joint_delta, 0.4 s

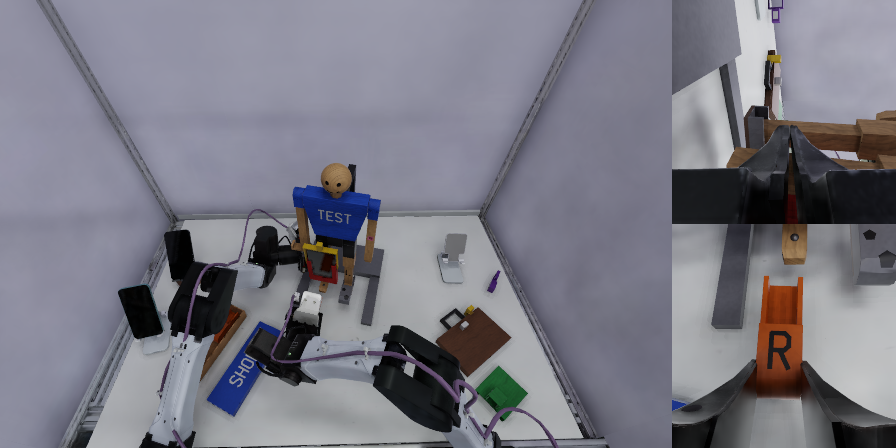R joints 67 122 81 -23 66 66, 308 49 71, 91 -19 -36, -23 -97 -7, 31. L joints -16 143 92 39 61 -76, 487 -3 99, 22 -97 -9, -4 -11 99, 0. Camera -79 -18 836, 69 -1 -72, -2 -100 0

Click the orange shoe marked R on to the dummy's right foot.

R496500488501493479469 L497476487513478495500
